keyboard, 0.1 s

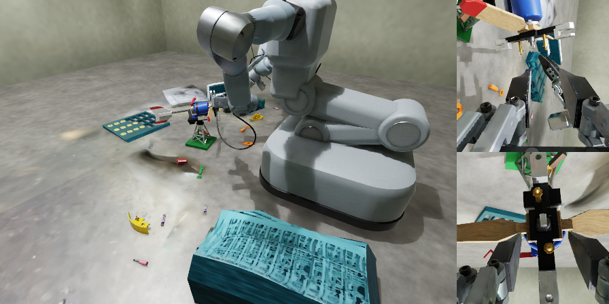R -25 483 1298, -75 66 6, -10 -2 -100, 45. L -25 420 1101, -25 36 90, -1 -93 37, 26. Camera 770, 0 54 84, 100 -1 0

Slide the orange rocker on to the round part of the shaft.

R> d9 f9 k2 e3 l2 z41
